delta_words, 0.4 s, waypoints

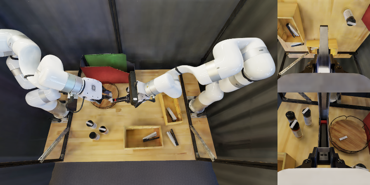R -68 723 297, -71 70 -3, -10 -6 99, 23. L -166 628 283, 59 80 10, -11 -4 99, 21. Camera 1002, 0 90 43, 100 0 0

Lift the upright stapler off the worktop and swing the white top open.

R near 1 tipaway 0 close 23 L left 39 down 13 near 6 tipaway 1 cw 1 tipright 7 open 13
